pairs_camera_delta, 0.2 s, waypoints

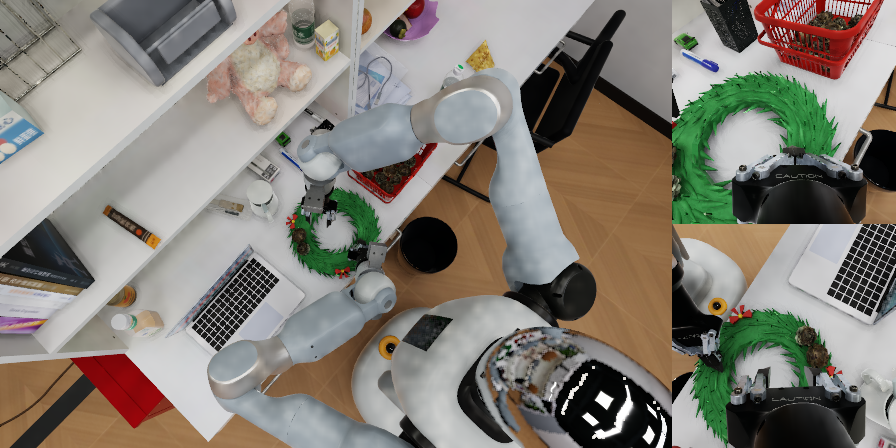R -47 0 1124, -4 49 87, -98 -17 5, 46. L 71 48 1220, -7 -38 92, 98 12 13, 0. Camera 1227, 0 -27 -96

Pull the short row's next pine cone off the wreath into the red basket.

R: position x=-41 y=+44 z=+11 rotation rx=-0.4 ry=-1.9 rz=-5.6 grip=-1 | L: rotation rx=-0.1 ry=-0.2 rz=+0.1
